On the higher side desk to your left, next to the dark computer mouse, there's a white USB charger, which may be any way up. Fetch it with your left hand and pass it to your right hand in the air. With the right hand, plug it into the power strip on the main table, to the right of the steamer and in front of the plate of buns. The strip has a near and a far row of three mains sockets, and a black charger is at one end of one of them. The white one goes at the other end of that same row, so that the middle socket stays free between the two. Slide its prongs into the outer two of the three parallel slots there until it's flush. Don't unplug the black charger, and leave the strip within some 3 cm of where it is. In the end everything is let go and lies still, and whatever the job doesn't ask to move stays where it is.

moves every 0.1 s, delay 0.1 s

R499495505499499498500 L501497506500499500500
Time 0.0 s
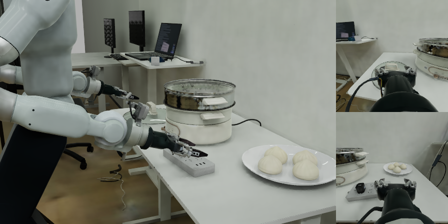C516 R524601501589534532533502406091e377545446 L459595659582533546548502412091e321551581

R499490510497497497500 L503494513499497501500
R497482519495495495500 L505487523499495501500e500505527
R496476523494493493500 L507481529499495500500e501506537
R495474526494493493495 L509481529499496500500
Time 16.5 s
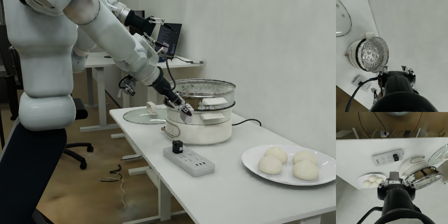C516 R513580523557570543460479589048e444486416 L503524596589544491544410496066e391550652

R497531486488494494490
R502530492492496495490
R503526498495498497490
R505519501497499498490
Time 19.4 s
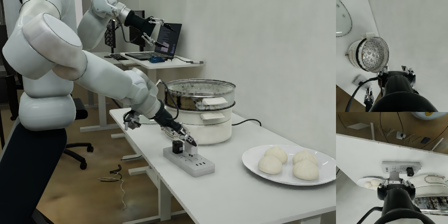C516 R517604519561571535451500587048e433515418 L503524596589544491544410496066e391550652

R499507498
R499506498
R499505499
R499504499
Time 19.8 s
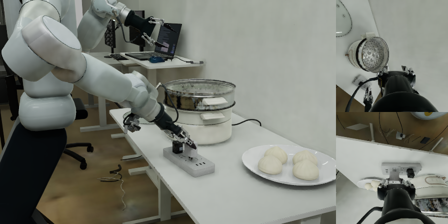C516 R517606519561571535452498588048e433516418 L503524596589544491544410496066e391550652

R499504499
R499503499
R499503499
R499503499
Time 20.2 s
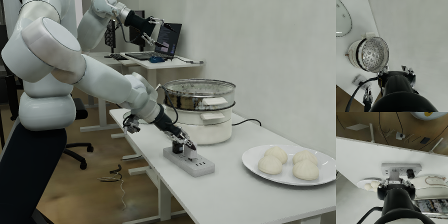C516 R517606519561571535452499588048e432516418 L503524596589544491544410496066e391550652

R499503499
R499504499
R499504499
R499504499
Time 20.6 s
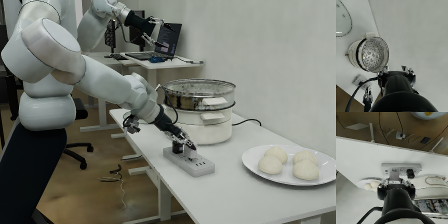C516 R517606519561571535452499588048e432517419 L503524596589544491544410496066e391550652

R498504498
R498504498
R498504498
R498504498
R498504498
R498504498
R498504498
R498504498
R498504498
R498504498
R498504498
R498502498
R498500497
R499499497
R499498498
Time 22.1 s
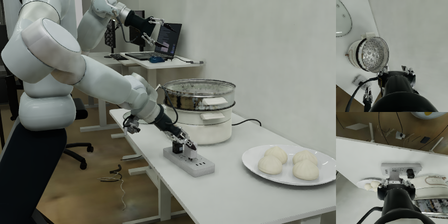C516 R517606519561571535452498588048e432516418 L503524596589544491544410496066e391550652

R500498498
R500498499
R501498499
R501498499
R501498499
R501498500
R501498500
R501498500
R501498501
R501498501
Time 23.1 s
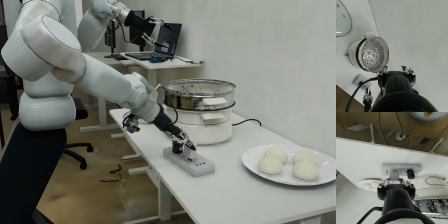C516 R517606518561571535452498588048e433516418 L503524596589544491544410496066e391550652

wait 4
R500500500
R501501500
R501502500
R500503500
R499503501
R499504501
R499504500
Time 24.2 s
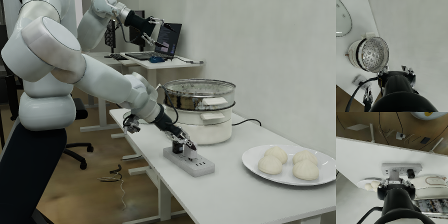C516 R517606518561571535452499588048e433516418 L503524596589544491544410496066e391550652

R499505500
R499504499
R498504499
R498504499
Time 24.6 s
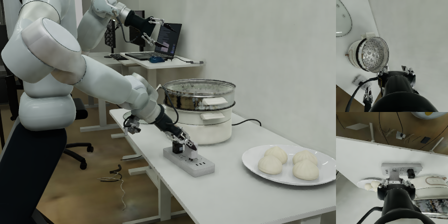C516 R517606519561571535452498588048e432517418 L503524596589544491544410496066e391550652

R498504499
R498503499
R499502500
hold
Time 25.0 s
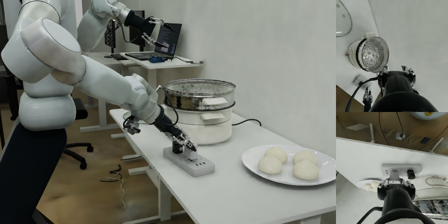C516 R517607518561571535452498588048e432517419 L503524596589544491544410496066e391550652

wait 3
R500502500
R500503500
R500505500
R500506500
R501506501
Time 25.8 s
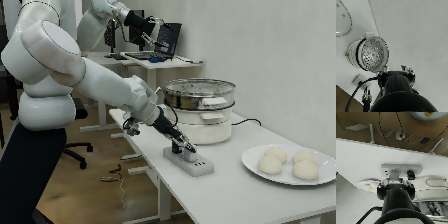C516 R517609518561571535452499588048e432518419 L503524596589544491544410496066e391550652

R501506501
R501503501
R500502500
R500502499
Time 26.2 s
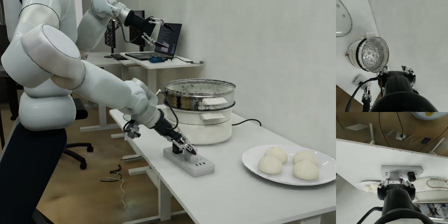C516 R517610519561571535452499588048e432519419 L503524596589544491544410496066e391550652

R500502499
R500502499
R499502499
R499502499
R499502499
R499502499
R499502499
R499502499
R499502499
R499502499
R499502499500500500523
R499502499500500500523
R499501499500500500520
R500498501500500500506
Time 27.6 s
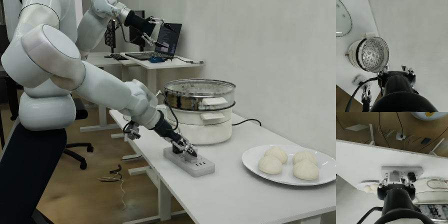C516 R517611518561571535452499588069e432519419 L503524596589544491544410496066e391550652

R501498501
R501498501
R502498501
R501498501
R501497501
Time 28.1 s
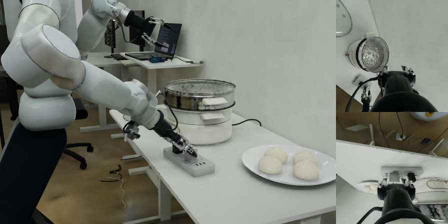C516 R517611518561571535452499588069e432518419 L503524596589544491544410496066e391550652

R498483499
R495469496
R492458494
R490455493
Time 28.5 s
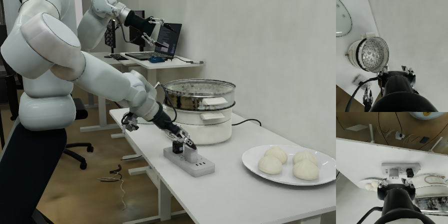C516 R515600518561571535453497588069e434511417 L503524596589544491544410496066e391550652

R493472495
R496492497
R498502498
R499502499
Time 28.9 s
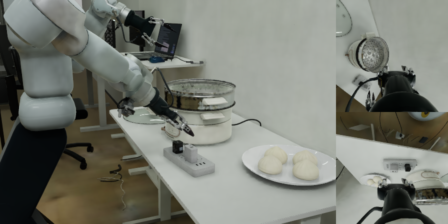C516 R514593517561571535452498588069e437499415 L503524596589544491544410496066e391550652

hold
hold
hold
hold
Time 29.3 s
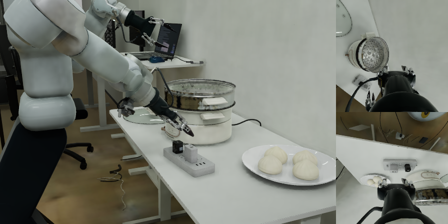C516 R514593517561571535452498588069e437499415 L503524596589544491544410496066e391550652

hold
hold
hold
hold
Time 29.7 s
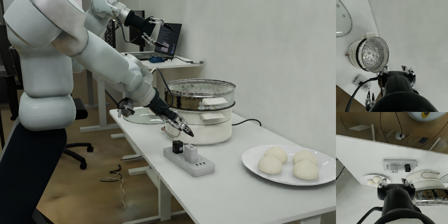C516 R514593517561571535452499588069e437499415 L503524596589544491544410496066e391550652

hold
hold
hold
hold
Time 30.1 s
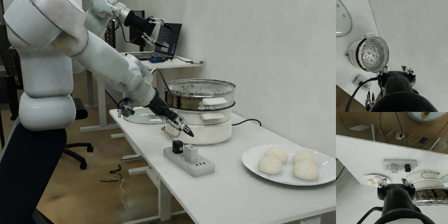C516 R514593517561571535452499588069e437500415 L503524596589544491544410496066e391550652

done
